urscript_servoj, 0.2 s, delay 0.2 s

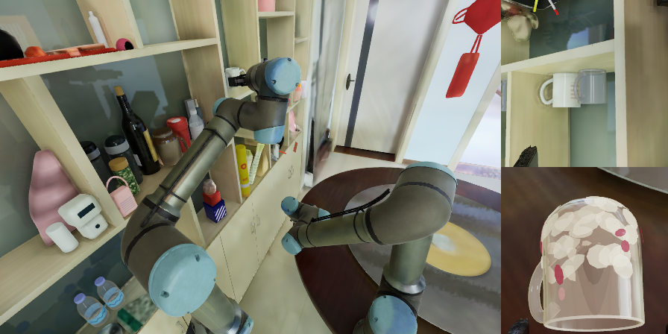R joints -33 -98 -127 -55 61 -58, 433 -116 74, 32 -39 -86, -86 -50 -10, 88. L joints -120 -80 -72 -46 146 -14, 431 159 828, 87 46 -17, -47 89 0, 87. Camera -338 -2 977, 82 19 -55, 17 -98 -9
servoj([-0.5703, -1.7041, -2.2241, -0.9593, 1.0676, -1.0133]) # right
rq_move(0) # right
servoj([-2.0975, -1.3979, -1.2619, -0.7943, 2.5507, -0.2430]) # left
rq_move(2) # left

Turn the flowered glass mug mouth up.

servoj([-0.5122, -1.7291, -2.2152, -1.0356, 0.9859, -0.9206]) # right
rq_move(0) # left
